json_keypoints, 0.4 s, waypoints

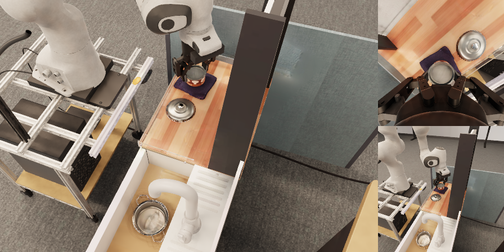R 327 120 141, 1 -1 -100, -63 -78 0, 61. Camera 567 -563 943, -19 52 -83, 94 35 0
{"arm": {"points": [326.1, 121.7, 260.6, 352.6, 151.8, 140.5, 301.4, 89.0, 140.8]}}

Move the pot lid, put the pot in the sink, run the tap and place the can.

{"arm": {"points": [333.3, 127.0, 246.6, 348.6, 145.2, 126.6, 318.2, 108.8, 126.6]}}
